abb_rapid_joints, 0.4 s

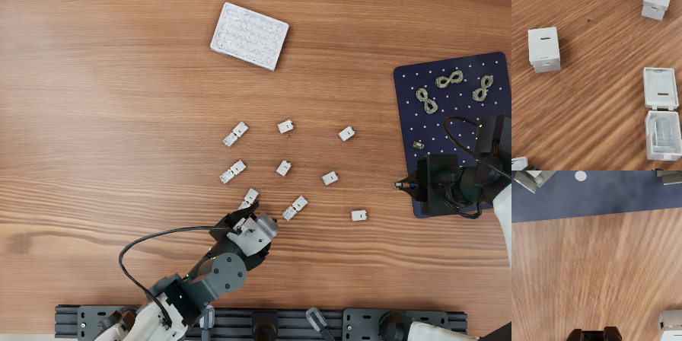R joints -14 102 63 -60 -22 71, 274 -253 55, -5 43 -90, -100 -5 3, 10. L joints -53 88 10 44 -7 -6, 210 10 42, 59 -56 -57, -69 -73 0, 34. Camera 294 17 894, 0 1 -100, 2 -100 -1
T_ROB_R: MoveAbsJ [-13.6,102.3,63.0,-60.2,-22.2,71.1], vmax, fine, tool0;
T_ROB_R: g_MoveTo 9.6;
T_ROB_L: MoveAbsJ [-53.5,88.5,9.6,44.5,-6.7,-6.4], vmax, fine, tool0;
T_ROB_L: g_MoveTo 33.6;

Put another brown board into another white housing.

T_ROB_R: MoveAbsJ [15.3,101.3,63.1,-62.1,-21.8,67.8], vmax, fine, tool0;
T_ROB_R: g_MoveTo 5.8;
T_ROB_L: g_MoveTo 33.3;
